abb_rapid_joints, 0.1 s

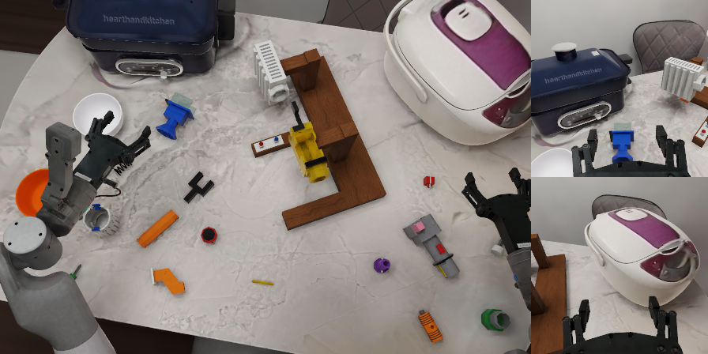R joints -4 9 35 -127 -2 47 51, 463 -325 242, 94 25 -25, 26 -96 3, 70. L joints 3 11 -31 -125 -1 48 -48, 462 334 231, 94 -23 -25, -24 -97 -1, 70. Camera 178 29 949, 30 5 -95, 16 -99 0
T_ROB_R: MoveAbsJ [-4.2,9.0,34.9,-126.6,-2.3,47.5,51.0], vmax, fine, tool0;
T_ROB_R: g_MoveTo 70.4;
T_ROB_L: MoveAbsJ [3.2,11.1,-31.4,-125.2,-0.8,47.9,-47.8], vmax, fine, tool0;
T_ROB_L: g_MoveTo 70.4;

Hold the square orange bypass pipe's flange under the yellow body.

T_ROB_L: MoveAbsJ [4.1,12.6,-33.2,-125.3,-1.7,47.8,-50.0], vmax, fine, tool0;
T_ROB_L: g_MoveTo 49.1;
